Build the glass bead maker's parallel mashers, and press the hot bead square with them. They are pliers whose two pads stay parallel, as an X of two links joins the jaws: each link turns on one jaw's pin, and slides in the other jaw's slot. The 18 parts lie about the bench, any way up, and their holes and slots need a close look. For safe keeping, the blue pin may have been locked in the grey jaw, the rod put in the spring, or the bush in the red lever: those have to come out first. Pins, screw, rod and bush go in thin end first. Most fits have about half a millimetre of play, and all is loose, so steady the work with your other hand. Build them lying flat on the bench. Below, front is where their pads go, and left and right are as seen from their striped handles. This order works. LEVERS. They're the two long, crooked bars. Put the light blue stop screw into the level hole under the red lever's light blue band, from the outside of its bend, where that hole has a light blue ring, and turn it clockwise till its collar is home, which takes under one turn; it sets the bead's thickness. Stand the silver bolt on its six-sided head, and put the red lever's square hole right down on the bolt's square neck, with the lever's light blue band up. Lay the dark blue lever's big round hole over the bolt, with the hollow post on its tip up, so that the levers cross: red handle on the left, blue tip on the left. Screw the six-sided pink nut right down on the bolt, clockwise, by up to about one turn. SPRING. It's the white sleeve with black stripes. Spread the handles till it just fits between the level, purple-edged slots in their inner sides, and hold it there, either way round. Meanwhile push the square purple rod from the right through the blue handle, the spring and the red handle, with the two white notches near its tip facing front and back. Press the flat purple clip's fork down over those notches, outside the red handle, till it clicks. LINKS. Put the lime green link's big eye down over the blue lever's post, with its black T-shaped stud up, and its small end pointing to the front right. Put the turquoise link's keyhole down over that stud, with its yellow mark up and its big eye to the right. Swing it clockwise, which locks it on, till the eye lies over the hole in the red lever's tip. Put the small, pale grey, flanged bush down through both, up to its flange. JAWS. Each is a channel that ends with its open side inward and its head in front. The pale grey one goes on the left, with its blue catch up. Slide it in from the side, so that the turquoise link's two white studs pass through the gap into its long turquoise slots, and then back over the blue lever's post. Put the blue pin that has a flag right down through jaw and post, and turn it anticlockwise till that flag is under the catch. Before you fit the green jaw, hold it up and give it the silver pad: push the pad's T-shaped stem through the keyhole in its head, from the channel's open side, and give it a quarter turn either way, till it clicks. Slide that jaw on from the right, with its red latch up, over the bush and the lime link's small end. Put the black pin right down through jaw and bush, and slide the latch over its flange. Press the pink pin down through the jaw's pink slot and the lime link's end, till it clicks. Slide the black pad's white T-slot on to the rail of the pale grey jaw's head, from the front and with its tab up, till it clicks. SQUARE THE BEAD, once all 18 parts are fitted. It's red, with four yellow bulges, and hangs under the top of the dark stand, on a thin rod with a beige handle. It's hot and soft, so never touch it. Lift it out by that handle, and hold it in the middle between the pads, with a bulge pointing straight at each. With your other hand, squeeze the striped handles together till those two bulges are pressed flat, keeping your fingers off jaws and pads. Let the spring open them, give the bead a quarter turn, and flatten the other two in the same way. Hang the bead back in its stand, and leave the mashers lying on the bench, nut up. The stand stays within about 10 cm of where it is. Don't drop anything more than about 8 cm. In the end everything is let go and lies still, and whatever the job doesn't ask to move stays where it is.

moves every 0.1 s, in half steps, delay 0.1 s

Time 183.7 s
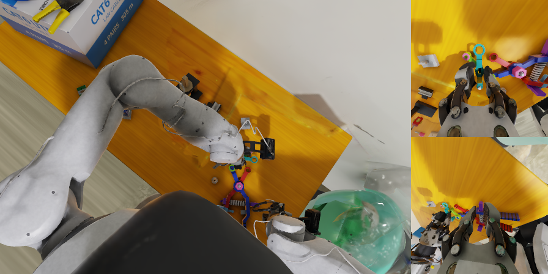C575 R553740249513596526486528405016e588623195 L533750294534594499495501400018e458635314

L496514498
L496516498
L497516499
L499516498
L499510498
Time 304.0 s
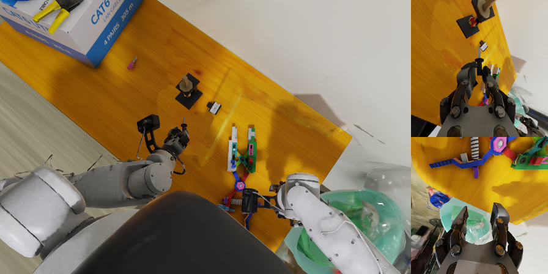C575 R555728257500600500511500599053e589634193 L483722312531564570576439522011e384682259

Re497474514 L556498469472494487491e548520557
L546490486486498490491
L545494484483498492491
L556504469469496490491
L543494485482496491491
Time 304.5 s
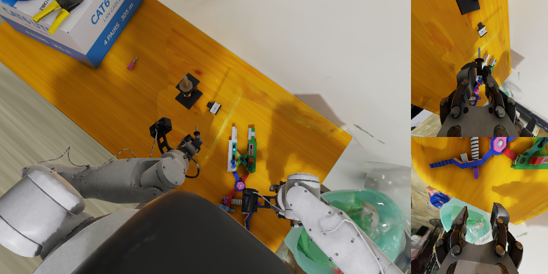C575 R555728257500600500511500599053e589631195 L494722304534575556570440538011e394687266

Re496478512 L540498488481496493491e539512522
Re496476512 L553508474469496494491e553514525
L567504474466498492491
L568506476464498493491
L562512480465498495491e562508524
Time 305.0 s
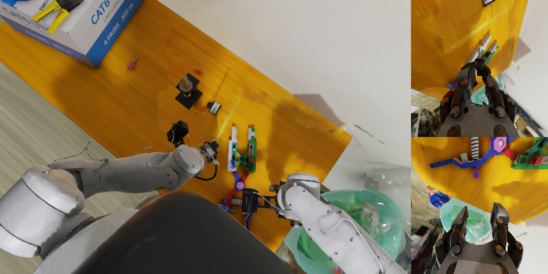C575 R555728257500600500511500599053e588628196 L508724297538586534566448555011e408691269

L561514483466498496491e557500534
Re496480512 L559516484464500500491
Re494478513 L559518484464502500491
L557522488464502500491e551484550
L556524487463504503491e545474564
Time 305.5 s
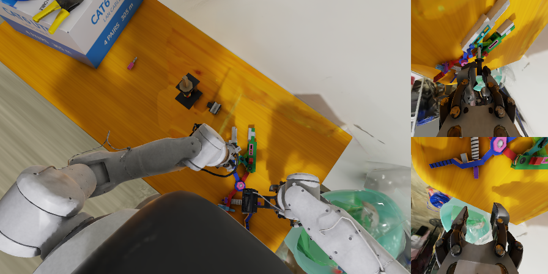C575 R555728257500600500511500599053e588626197 L523728289540592502566469569011e423692275

L529514504483502504491
L527514501484502501491
Re495482511 L533516485477504501491e526478538
Re493480512 L533514492478502503491e527472547
L518510505489500502491
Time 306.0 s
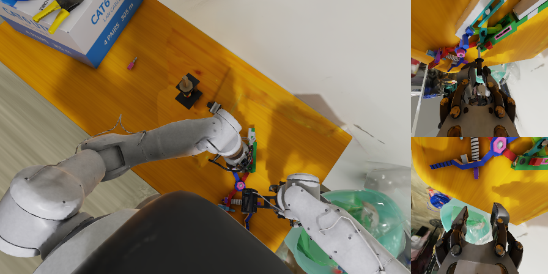C575 R555728257499600500511500599053e588624198 L533732285539590480569487571011e431687285

L513510501491500501491
L516510494488502501491e513478530
L518508495488502501491e514472539
L511508505495500503491
Re495484511 L510506501494500502491
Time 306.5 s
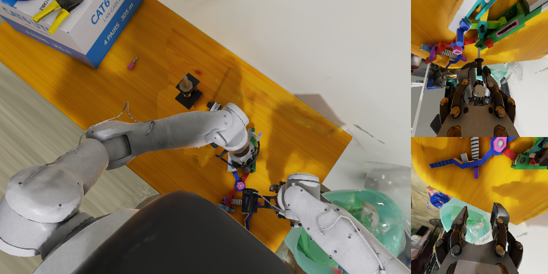C575 R555728257499600500511500599053e587623198 L537734284537588471570494571011e435682292

Re493482512 L512506497493500500491e509478525
L512506497493500500491e510472532
L506508506497502502491
L504504502
hold
